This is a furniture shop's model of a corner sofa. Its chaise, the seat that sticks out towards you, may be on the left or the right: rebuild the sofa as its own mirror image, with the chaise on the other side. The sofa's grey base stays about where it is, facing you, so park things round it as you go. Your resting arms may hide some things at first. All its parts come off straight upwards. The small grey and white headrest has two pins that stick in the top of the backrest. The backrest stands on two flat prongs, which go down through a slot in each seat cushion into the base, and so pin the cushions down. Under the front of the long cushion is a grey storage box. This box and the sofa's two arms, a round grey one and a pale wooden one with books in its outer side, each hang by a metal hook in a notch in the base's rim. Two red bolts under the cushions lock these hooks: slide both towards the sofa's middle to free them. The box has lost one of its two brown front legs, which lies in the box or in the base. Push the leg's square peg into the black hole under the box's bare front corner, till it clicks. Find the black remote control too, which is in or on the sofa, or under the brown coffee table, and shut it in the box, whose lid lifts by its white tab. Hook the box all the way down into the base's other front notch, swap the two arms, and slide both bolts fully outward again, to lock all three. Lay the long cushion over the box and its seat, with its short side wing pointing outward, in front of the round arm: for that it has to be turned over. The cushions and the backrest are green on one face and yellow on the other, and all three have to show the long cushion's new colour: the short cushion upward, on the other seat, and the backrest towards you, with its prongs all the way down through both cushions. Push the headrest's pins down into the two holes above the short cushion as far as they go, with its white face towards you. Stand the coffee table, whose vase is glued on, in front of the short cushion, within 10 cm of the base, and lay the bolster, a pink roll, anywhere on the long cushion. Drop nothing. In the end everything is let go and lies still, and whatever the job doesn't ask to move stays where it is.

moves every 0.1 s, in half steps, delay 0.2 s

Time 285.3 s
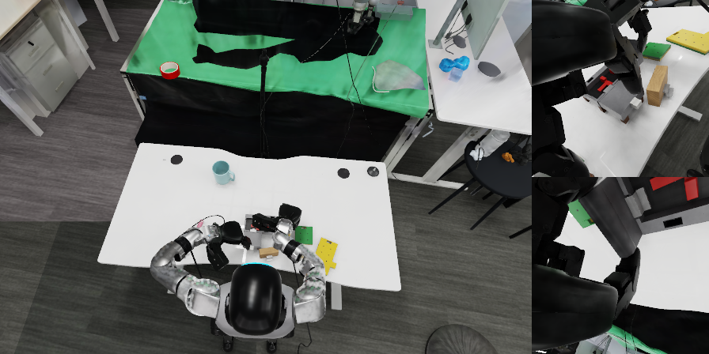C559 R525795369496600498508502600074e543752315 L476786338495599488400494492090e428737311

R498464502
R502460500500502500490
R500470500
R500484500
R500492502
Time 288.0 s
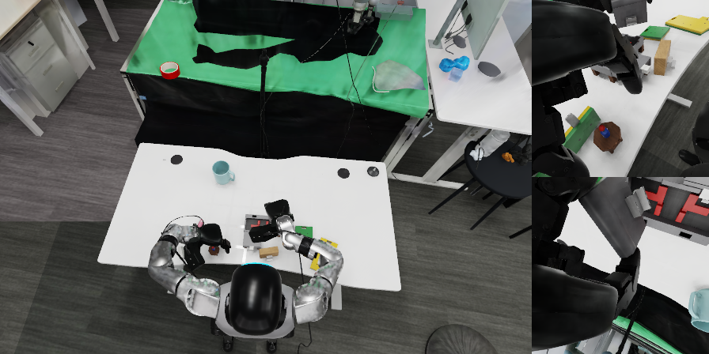C559 R514780364503600498446503584074e556742317 L457790337494598481400494498090e427735311

R463506484496454502490
R463510484496454502490
R463512484494456504490
R461512482494456504490
R461512482494456504490
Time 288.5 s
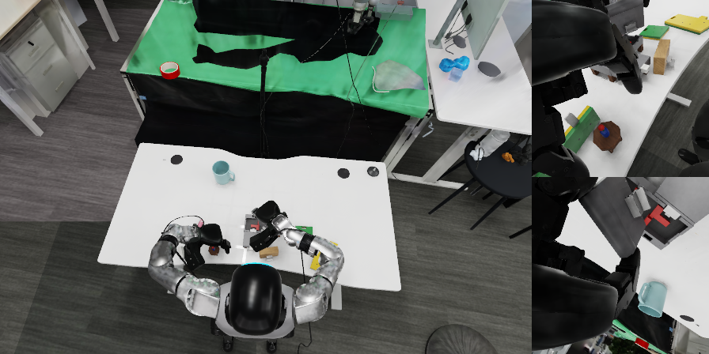C559 R506781361504600500420504560074e556740319 L457790337494598481400493498090e427735311

R463510484494456504490
R463512484494456506490
R465510484494458506490
R465510484492458506490
R469512486494462506490
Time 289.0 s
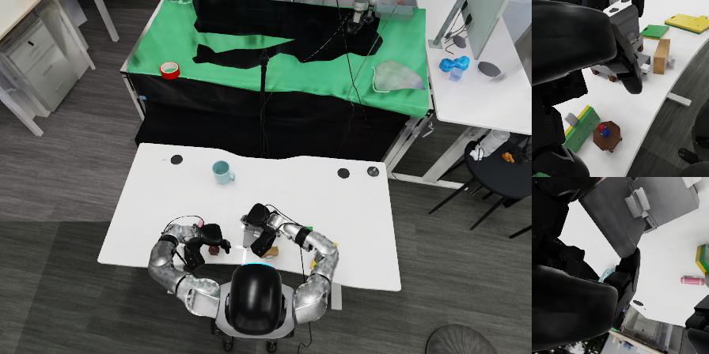C559 R498783358504600500404504529074e551738322 L456790337494598481400493498090e427735311

R475514489494466506490
R490510495494480506490
R496510498496492504490
R498512498
R494512498496502504490
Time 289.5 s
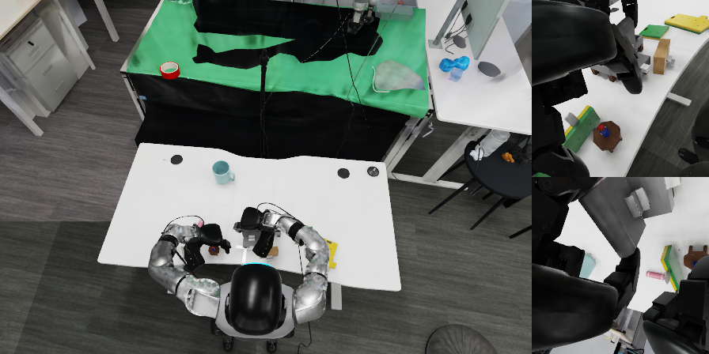C559 R493786356503600499400503503074e544737324 L456790337494598481400493498090e427735311

R496514498494504504490
R496514496494504504490
R498512498496504506490
R496512498496502506490
R496506498496502504490
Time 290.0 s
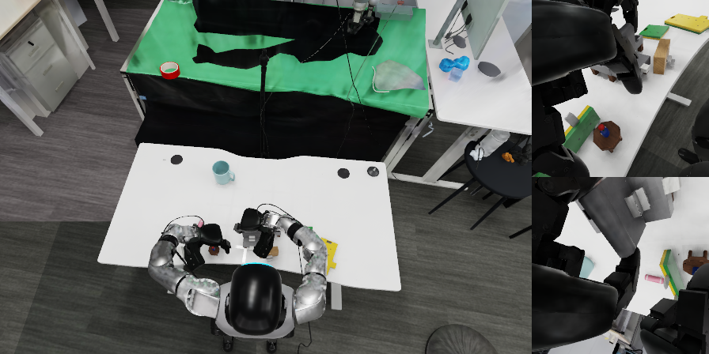C559 R493789356503600500400503503074e542738324 L456790337494598481400493498090e427735311

R498504496496504504490
R498500496496504504490
R496500496494504504490
R496500496494504504490
R498500496494504504490
